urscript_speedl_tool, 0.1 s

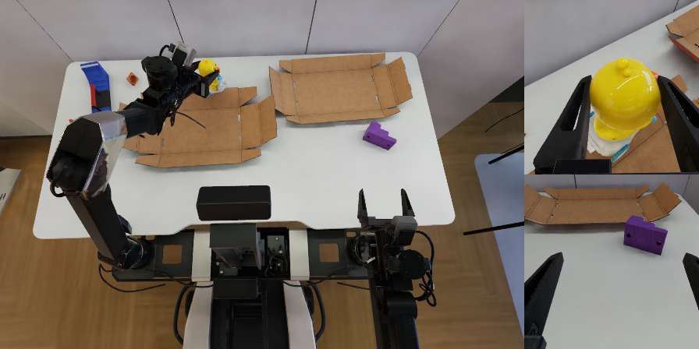R 294 687 172, 1 3 100, 100 0 -1, 96. L -150 661 520, 49 36 79, 85 -1 -53, 53. Camera 820, 0 95 31, 100 0 0

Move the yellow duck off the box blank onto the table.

speedl(in_tool([0.000, 0.000, 0.000, 0.00, 0.00, 0.00]), a=5) # right
rq_move(0) # right
speedl(in_tool([0.049, 0.014, 0.122, 0.36, 0.01, -0.09]), a=5) # left
rq_move(223) # left
